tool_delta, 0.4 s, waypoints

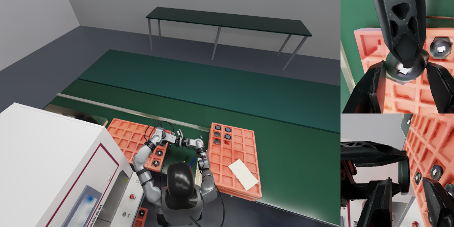R -17 925 493, -98 11 17, 14 96 23, 33. L -39 915 496, 13 97 23, -29 26 -92, 44. Camera 1104, 0 78 63, 100 0 0

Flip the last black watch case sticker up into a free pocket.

R500498479501499501501 L478514501495498496490
